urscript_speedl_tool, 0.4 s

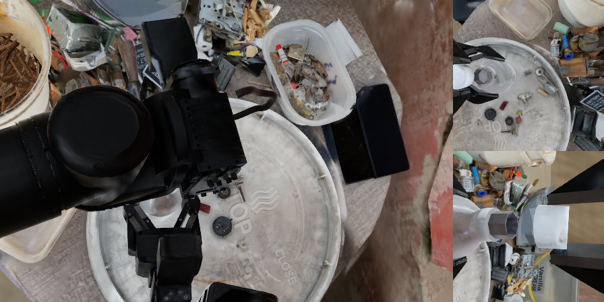R 84 732 155, -7 31 95, 100 0 8, 63. L 83 607 143, 1 100 0, 97 -1 25, 28. Camera 864, 23 93 28, 97 -24 0

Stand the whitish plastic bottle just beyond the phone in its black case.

speedl(in_tool([0.000, 0.000, 0.000, 0.00, 0.00, 0.00]), a=5) # right
rq_move(201) # right
speedl(in_tool([0.021, 0.005, 0.043, -0.01, -0.02, 0.00]), a=5) # left
rq_move(255) # left
